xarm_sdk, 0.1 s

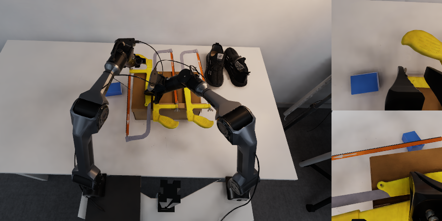R 372 95 146, 10 75 -65, 99 -12 1, 0. L 519 176 168, 50 3 -87, 4 -100 -1, 38. Camera -105 16 886, 46 -1 -89, 2 -100 2
right.set_servo_cartesian([371.9, 95.2, 145.8, 179.5, -49.4, 83.2])
right.set_gripper_position(0)
left.set_servo_cartesian([519.4, 175.8, 167.9, -179.5, -29.7, 2.2])
left.set_gripper_position(323)

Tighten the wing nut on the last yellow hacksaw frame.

left.set_servo_cartesian([524.4, 172.9, 167.2, -179.5, -29.3, 1.1])
left.set_gripper_position(332)
